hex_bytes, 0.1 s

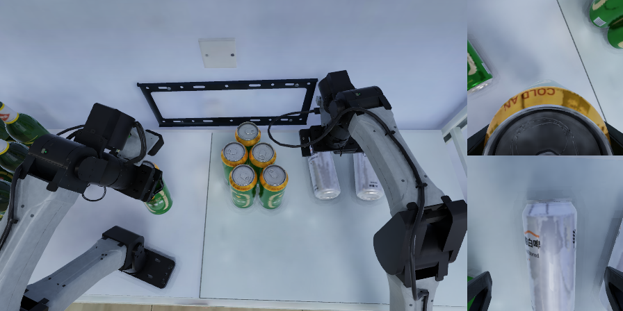R 204 680 370, 0 99 16, 100 0 5, 98. L -218 590 255, 16 95 27, 90 -4 -43, 66. Camera 787, -4 88 47, 100 5 0

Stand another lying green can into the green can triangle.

80080080080080080000884586181C7C580D876BE2
